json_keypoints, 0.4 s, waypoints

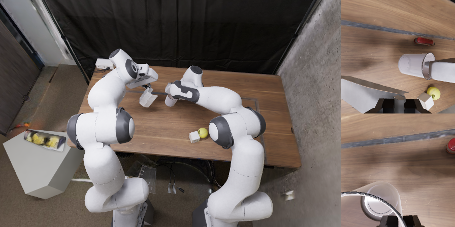R 634 32 156, 0 31 -95, 0 -95 -31, 3. L 614 214 278, 0 -51 -86, 0 -86 51, 8. Camera -122 29 1237, 51 3 -86, 8 -100 1
{"right": {"points": [633.8, -5.4, 270.4, 634.0, 42.5, 159.8, 634.1, 20.5, 152.7]}, "left": {"points": [613.7, 274.3, 381.9, 613.5, 201.5, 285.5, 613.5, 226.0, 271.2]}}

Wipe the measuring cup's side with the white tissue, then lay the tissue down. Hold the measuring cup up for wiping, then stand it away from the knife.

{"right": {"points": [647.7, 32.8, 231.3, 648.1, 47.9, 111.8, 648.2, 28.0, 110.9]}, "left": {"points": [614.1, 279.8, 380.6, 614.1, 211.2, 281.7, 614.0, 228.5, 271.7]}}
